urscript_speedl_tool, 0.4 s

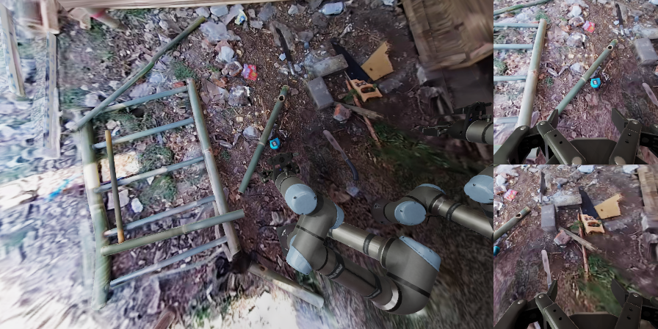R 782 822 332, -11 88 46, 97 -1 25, 88. L 114 822 155, -11 88 47, 96 -3 28, 88. Camera 1256, 0 98 20, 100 0 0

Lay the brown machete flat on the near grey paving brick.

speedl(in_tool([-0.062, -0.162, 0.267, 0.12, -0.35, -0.20]), a=5) # right
rq_move(0) # right
speedl(in_tool([0.000, 0.000, 0.000, 0.00, 0.00, 0.00]), a=5) # left
rq_move(0) # left
